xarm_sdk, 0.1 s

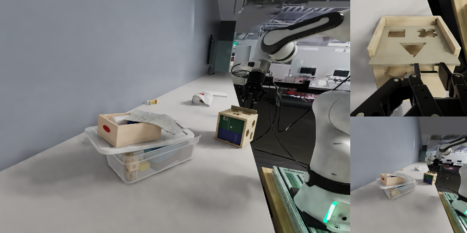R 228 -324 172, 12 27 -95, -90 44 1, 32. Camera 362 614 358, 23 -93 -29, -96 -26 7
arm.set_servo_cartesian([228.5, -324.0, 172.3, 179.4, 17.4, -116.2])
arm.set_gripper_position(312)

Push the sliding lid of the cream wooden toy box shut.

arm.set_servo_cartesian([224.1, -330.3, 160.6, 180.1, 17.0, -116.3])
arm.set_gripper_position(309)
